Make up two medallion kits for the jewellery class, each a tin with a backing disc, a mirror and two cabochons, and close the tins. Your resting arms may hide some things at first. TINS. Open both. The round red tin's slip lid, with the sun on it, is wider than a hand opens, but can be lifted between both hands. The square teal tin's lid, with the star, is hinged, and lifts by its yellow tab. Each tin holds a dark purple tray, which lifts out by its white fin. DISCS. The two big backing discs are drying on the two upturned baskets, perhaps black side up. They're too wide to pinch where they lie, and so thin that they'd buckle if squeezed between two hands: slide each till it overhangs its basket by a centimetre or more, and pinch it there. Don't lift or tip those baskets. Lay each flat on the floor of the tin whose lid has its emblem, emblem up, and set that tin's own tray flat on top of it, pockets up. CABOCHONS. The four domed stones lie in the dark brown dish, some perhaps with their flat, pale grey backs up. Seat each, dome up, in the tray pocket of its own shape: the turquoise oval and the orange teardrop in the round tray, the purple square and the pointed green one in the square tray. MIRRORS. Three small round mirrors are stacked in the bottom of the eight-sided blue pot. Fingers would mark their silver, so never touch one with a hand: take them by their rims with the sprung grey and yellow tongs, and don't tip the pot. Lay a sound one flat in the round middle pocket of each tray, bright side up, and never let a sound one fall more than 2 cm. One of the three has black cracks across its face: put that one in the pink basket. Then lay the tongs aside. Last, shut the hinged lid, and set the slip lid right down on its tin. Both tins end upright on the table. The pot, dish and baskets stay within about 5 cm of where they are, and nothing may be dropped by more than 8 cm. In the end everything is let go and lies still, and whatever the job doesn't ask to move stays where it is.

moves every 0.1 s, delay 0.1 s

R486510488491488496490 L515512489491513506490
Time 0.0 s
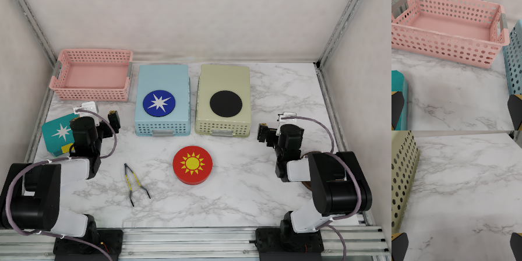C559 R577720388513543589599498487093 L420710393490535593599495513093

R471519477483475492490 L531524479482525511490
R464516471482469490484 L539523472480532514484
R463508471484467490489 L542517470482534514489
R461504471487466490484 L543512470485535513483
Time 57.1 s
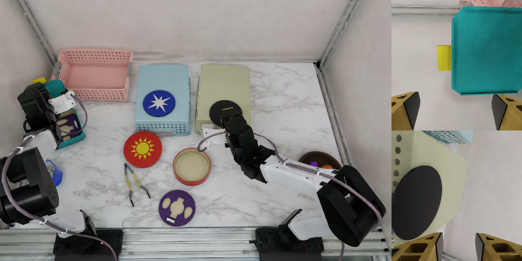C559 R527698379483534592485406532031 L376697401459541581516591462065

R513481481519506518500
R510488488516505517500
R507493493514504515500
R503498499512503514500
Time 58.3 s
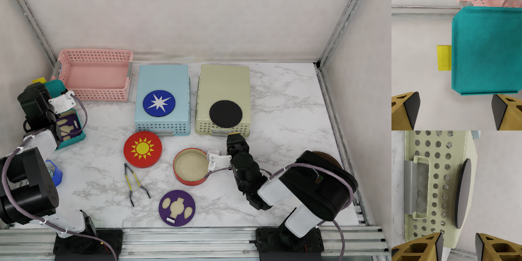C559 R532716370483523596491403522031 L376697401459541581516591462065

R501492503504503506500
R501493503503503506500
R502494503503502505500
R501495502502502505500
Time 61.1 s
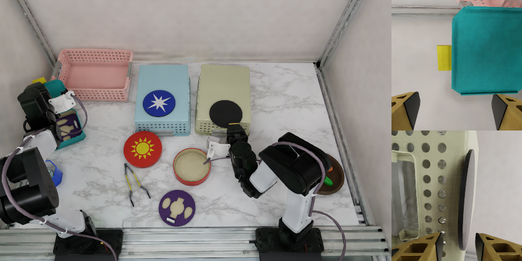C559 R533719382486520597498402520031 L376697401459541581516591462065

R496497503
R497499501
hold
hold
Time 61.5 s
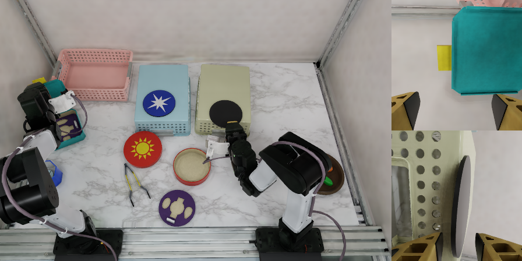C559 R531718383484519597497402519031 L376697401459541581516591462065

hold
hold
R500498500500500501486
R500497500501500501486
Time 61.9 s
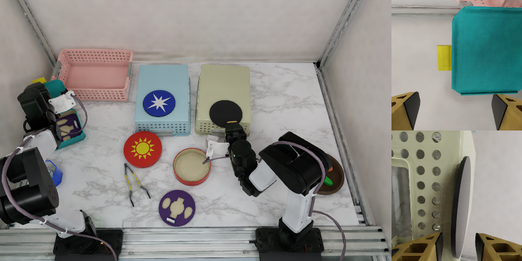C559 R531718383484519597496402519028 L376697401459541581516591462065

R500494500501500502476
R500491500502500502483
R500488500503500503500
R501488499502500502500
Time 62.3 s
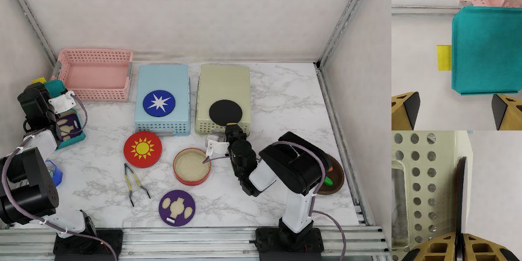C559 R531717384484517597497402517005 L376697401459541581516591462065

R501480499504500503500
R501472499506500505497
R502471498505500505497
R502473497504500504497
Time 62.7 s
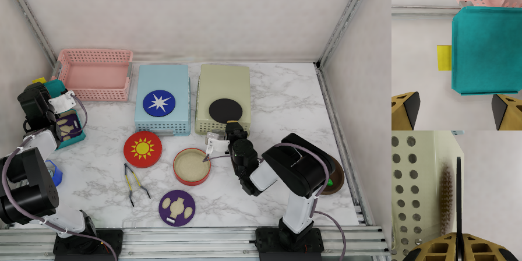C559 R531713384483513598500401513004 L376697401459541581516591462065

R503476497500501501498
R504481496496501497498
R502475496495501499498
R500468497496501501498
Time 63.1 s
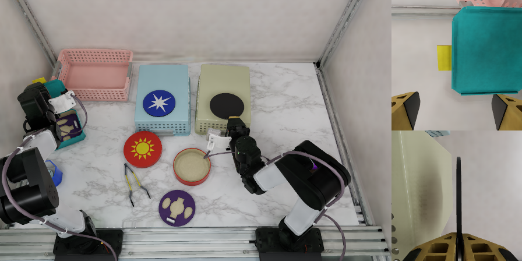C559 R531705384483511598502401511004 L376697401459541581516591462065

R496468496496500513498
R494471494495499525498
R490484490492497535498
R486491487490495542498
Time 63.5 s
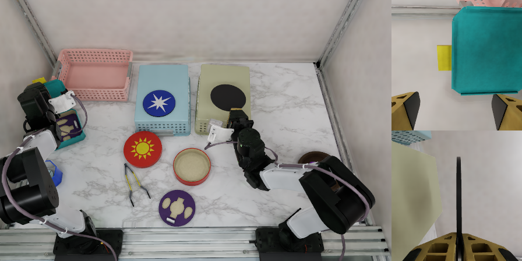C559 R531694384482509598514402511004 L376697401459541581516591462065

R484497484488494544498
R484500482486495544498
R484503480485495543498
R485507479483495542498
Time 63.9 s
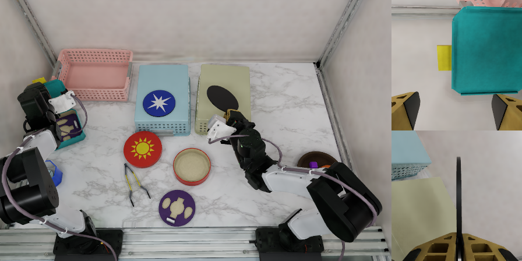C559 R526691380474509596549416521004 L376697401459541581516591462065

R487511478481495541498
R489513477479496540498
R489512476478496540498
R488512475478497540498
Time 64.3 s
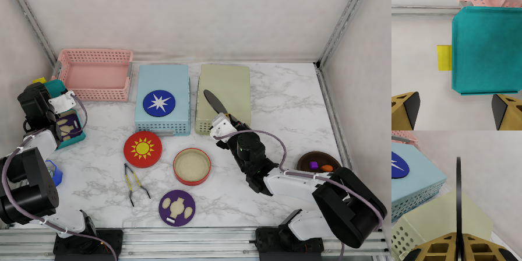C559 R522691376466512593575443535004 L376697401459541581516591462065

R489514475477497539498
R489515475476497538498
R491514475475498538498
R491512474474499537498
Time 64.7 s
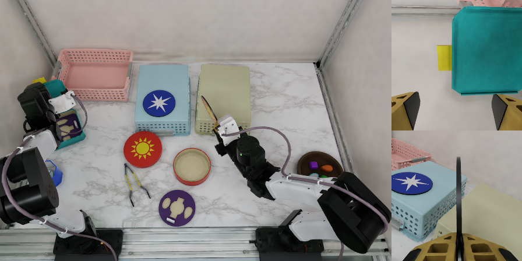C559 R519693371458516589588481544004 L376697401459541581516591462065

R491512474473499537498
R491513474472499536498
R492515474471500535498
R493516473470500534498
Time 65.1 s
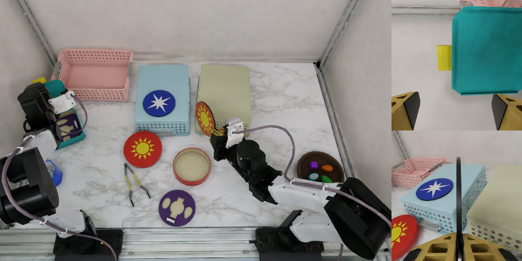C559 R516694366451520585587522545004 L376697401459541581516591462065

R493515472469501533498
R494515473469501533498
R494515473468502532498
R496517473467502531498
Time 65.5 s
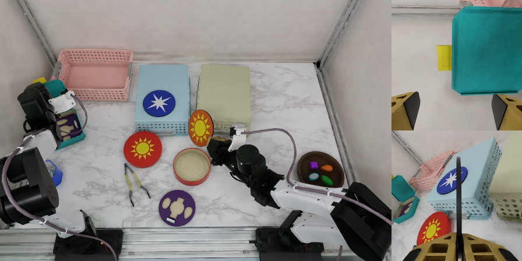C559 R514696361444525579574558534004 L376697401459541581516591462065

R496516472466502530498
R496515472465502529498
R496515472465503528498
R496515472465503527498
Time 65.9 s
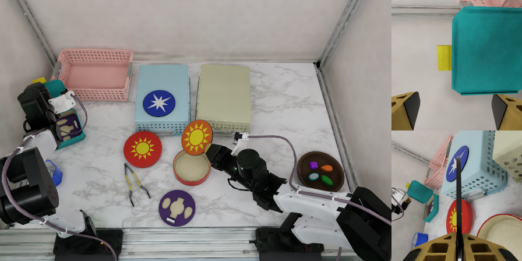C559 R513699356437530572553584512004 L376697401459541581516591462065

R498517474468503524498
R499517476471502521498
R498513481480501517498
R497508485489500515498
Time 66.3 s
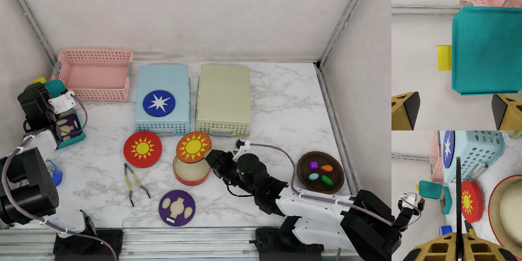C559 R512703350432534565533593485004 L376697401459541581516591462065

R497511490496499511498
R498516494499499507498
R501522494498500502498
R503521493497500500498
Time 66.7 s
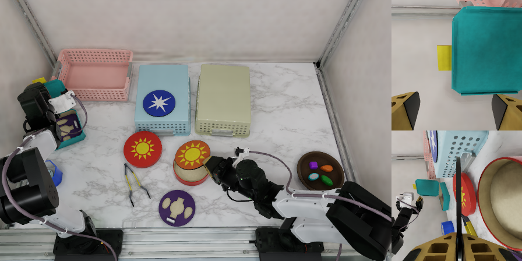C559 R512711348430536562528593478004 L376697401459541581516591462065

R502510494
R502504495
R502500495
R502500495
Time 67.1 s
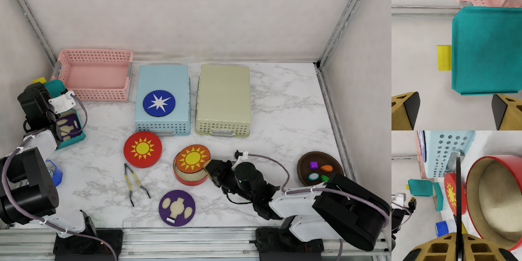C559 R512715348431538561530593476004 L376697401459541581516591462065

R503502495
R503502495
R502502496
R501499498
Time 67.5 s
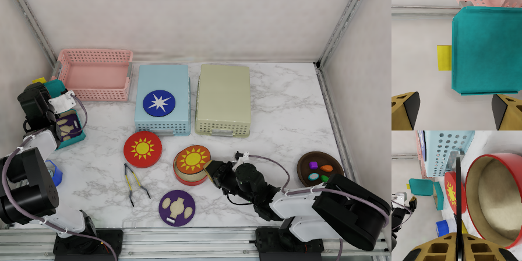C559 R512716347430538561529593476004 L376697401459541581516591462065

R500497499
R500497500
R500497500
R500497501
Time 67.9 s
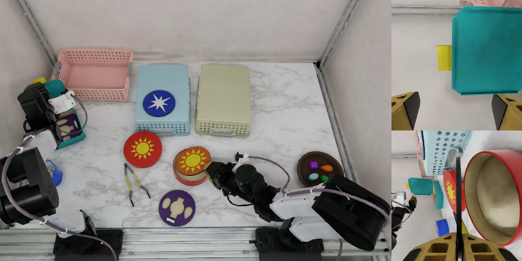C559 R512716346430538560529593475004 L376697401459541581516591462065

R500498501
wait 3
R498500503498500497498
R494501505496500495498
R494504505495500494498
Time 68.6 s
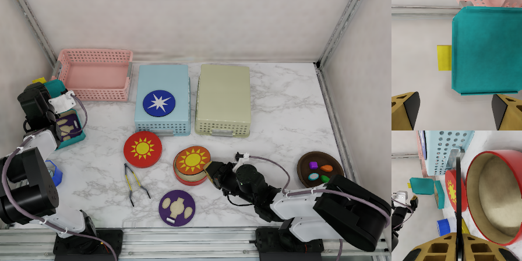C559 R512715346430537560528593476004 L376697401459541581516591462065

R494507505496500494498
R498512502495500494498
R499515502495500494498
R498516502495500494498
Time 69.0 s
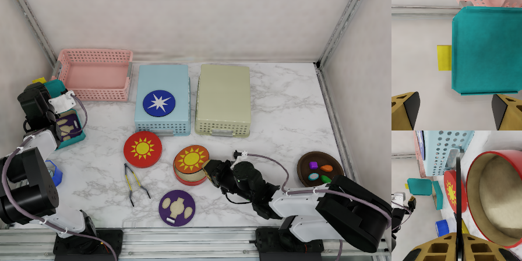C559 R511715347431540560530592474004 L376697401459541581516591462065

R497516503495500494498
R496514503496500494498
R496512504496500495498
R497509503497500496498
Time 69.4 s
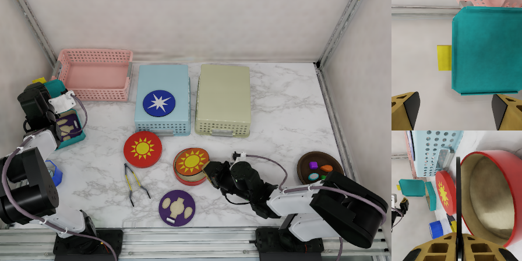C559 R511718347432544559533590471004 L376697401459541581516591462065

R497508503497500496498
R497506503497500497498
R497506503497500497498
R498506502497500497498
R498506502497500497498
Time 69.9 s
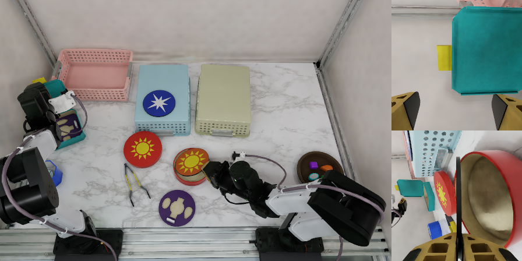C559 R511719347432545558534589471004 L376697401459541581516591462065

R499506502498500497498
R500505501
R501504500
hold
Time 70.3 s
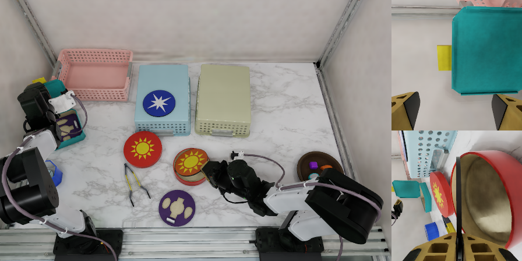C559 R510720348433548557536588469004 L376697401459541581516591462065

hold
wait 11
R499503500499500499498
R499507500498500498498
R498508501498500498498
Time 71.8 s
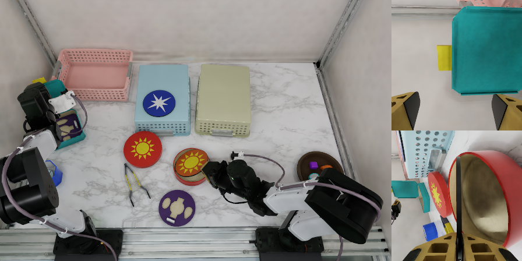C559 R510721348434549557537587468004 L376697401459541581516591462065

R498509502498500497498
R497506502
R497502503
R499502501500500499514
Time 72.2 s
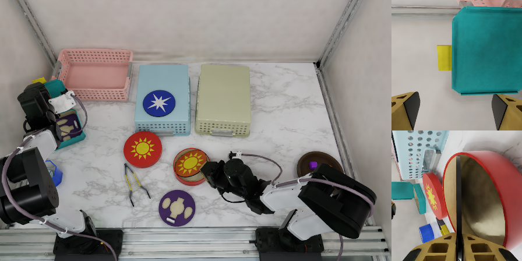C559 R509723348435551556539586467004 L376697401459541581516591462065

R500502500500500499511
R500502500500500499508
R501502500
R501502500
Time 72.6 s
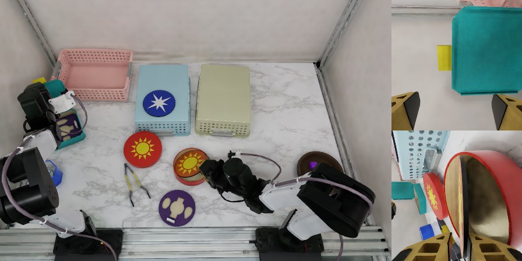C559 R509723349435551556539586467015 L376697401459541581516591462065

R501502500
R501502499
R501502499
R504500497500500500500
R507498495
R512496491502500502500
R516493487503500503500
R520487484505500506500
R519477485508500509500
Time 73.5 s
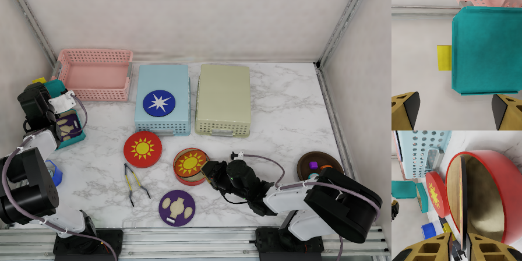C559 R511721347434549557537587468015 L376697401459541581516591462065

R514481489506500508500
R509491493503500504500
R506502495
R506506495
